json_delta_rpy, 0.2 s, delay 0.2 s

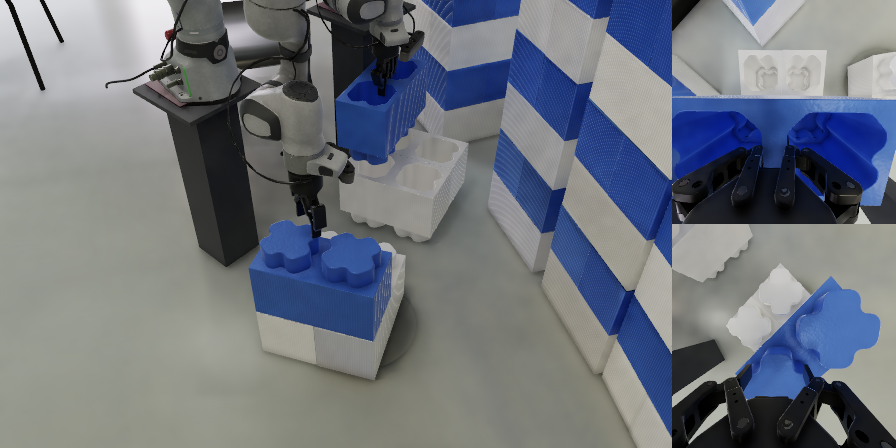R 383 -365 374, -1 -1 -100, 93 -36 0, 82. L 164 158 413, -2 0 -100, 27 -96 0, 27. Camera 1208 -1091 1353, -53 52 -67, 72 69 -4

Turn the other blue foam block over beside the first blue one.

{"right": {"position": {"x": 0.1, "y": 0.2, "z": -2.0}}, "left": {"position": {"x": 0.2, "y": 0.2, "z": -0.3}, "grip": 0.00}}
